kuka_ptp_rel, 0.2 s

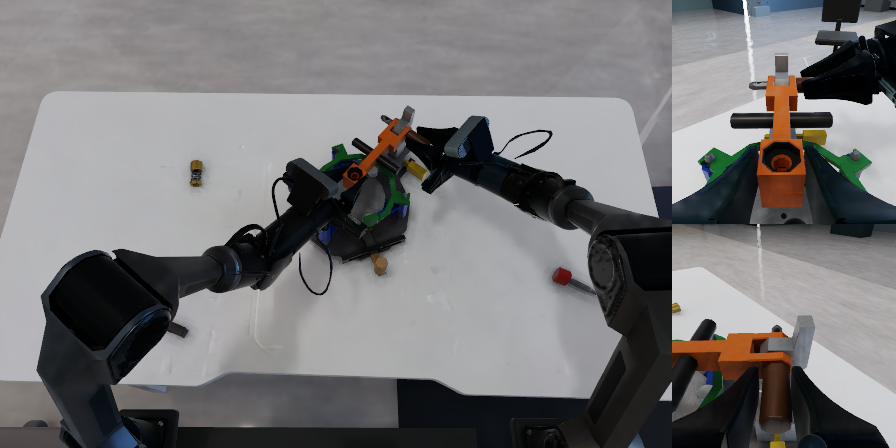R joints 5 119 -62 -63 -51 34, 472 -114 124, 60 75 -27, 78 -62 -1, 20. L joints -38 112 -48 1 -45 -1, 395 -4 129, 75 -60 -26, -62 -78 1, 29. Camera 2 1 852, 40 2 -92, 2 -100 -1

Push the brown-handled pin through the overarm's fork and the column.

R: PTP_REL {A1 0.10, A2 -0.22, A3 0.20, A4 -0.32, A5 0.36, A6 0.56}
R: GRIP(32.5)
L: PTP_REL {A1 -0.25, A2 0.06, A3 0.09, A4 -0.69, A5 -0.36, A6 0.23}
L: GRIP(43.3)
